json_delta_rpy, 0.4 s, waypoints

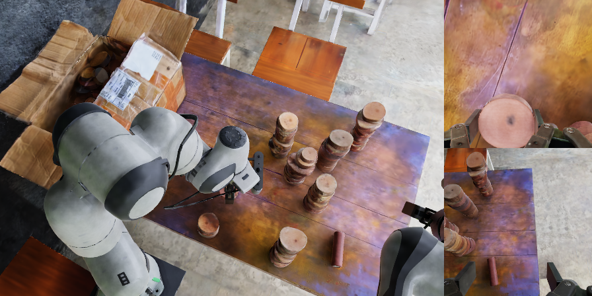R 350 -347 384, 46 2 -89, -2 -100 -3, 88. L 357 142 51, 0 0 -100, -93 -35 0, 68. Camera -108 -40 1269, 43 19 -88, 41 -91 0

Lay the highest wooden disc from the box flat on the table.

{"left": {"position": {"x": 3.3, "y": -5.7, "z": -24.8}, "rotation": {"roll": -0.4, "pitch": 0.7, "yaw": 2.5}, "grip": 0.31}}
